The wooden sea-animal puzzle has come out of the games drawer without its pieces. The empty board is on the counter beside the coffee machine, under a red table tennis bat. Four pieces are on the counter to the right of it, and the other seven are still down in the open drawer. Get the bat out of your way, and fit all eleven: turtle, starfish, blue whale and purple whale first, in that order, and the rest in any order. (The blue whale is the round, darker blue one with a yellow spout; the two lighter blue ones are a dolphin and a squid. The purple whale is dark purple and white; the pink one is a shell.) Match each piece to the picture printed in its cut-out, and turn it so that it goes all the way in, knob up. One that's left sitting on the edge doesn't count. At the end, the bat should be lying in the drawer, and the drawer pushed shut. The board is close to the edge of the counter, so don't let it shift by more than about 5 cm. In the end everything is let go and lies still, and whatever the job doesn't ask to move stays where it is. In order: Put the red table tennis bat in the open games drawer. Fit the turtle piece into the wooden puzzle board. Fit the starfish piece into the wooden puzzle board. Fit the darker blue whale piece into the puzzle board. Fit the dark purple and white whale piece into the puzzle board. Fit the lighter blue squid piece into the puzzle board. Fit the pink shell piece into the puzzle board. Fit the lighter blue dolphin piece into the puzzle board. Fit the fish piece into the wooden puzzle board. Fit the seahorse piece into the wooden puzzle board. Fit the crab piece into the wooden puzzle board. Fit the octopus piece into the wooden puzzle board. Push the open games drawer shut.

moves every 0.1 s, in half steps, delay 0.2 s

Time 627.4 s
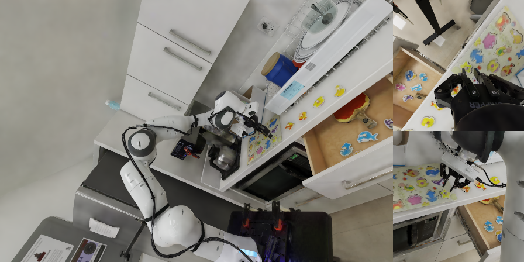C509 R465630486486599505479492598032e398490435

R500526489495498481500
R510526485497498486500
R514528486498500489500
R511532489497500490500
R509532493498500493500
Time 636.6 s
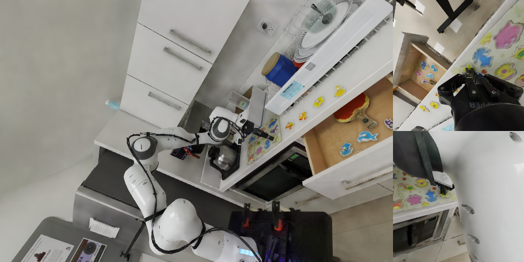C509 R464636487508598484480517597012e385495446

hold
R500500496
R500500494
R501500496
hold
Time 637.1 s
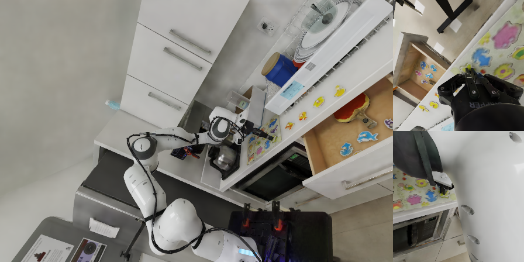C509 R463636487507598484480517597012e385495446

hold
hold
hold
R500500500500500500514
R500500500500500500514
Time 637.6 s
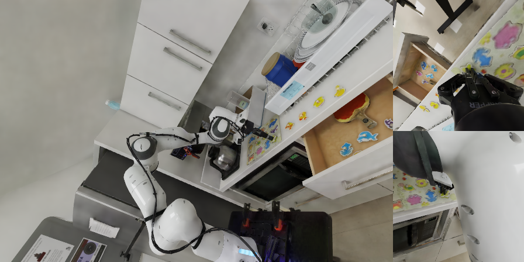C509 R464636487507598484480517597012e385495446

R500490500500500500514
R500482500500500500506
R500466500
R498454499
R498460499
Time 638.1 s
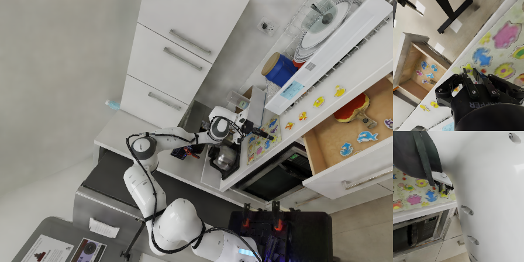C509 R464634487507598484481517597026e384495446

R497472497
R498486495
R497496490
R498500489
R497500490
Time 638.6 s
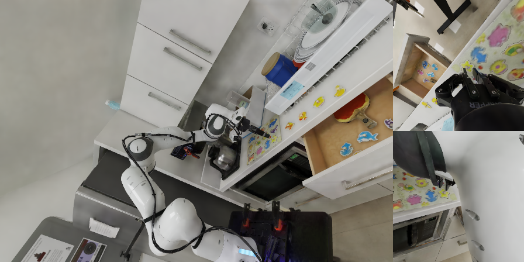C509 R464629488507599485481516597026e383492444

R497500490
R498498493
R498498495
hold
hold
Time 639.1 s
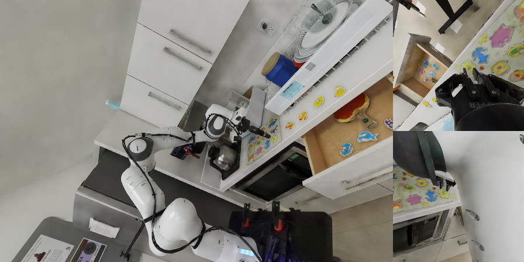C509 R464630487507598483480518596026e383492444

hold
hold
hold
hold
R501502503
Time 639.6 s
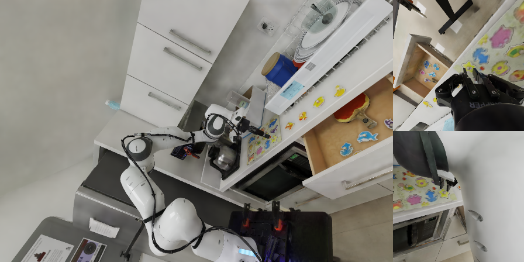C509 R463629487507598484480517597026e383492444

R501502503
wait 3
R502512501512496507506
R502524501525492512506
R503522499525492514505
R504520495521494512500
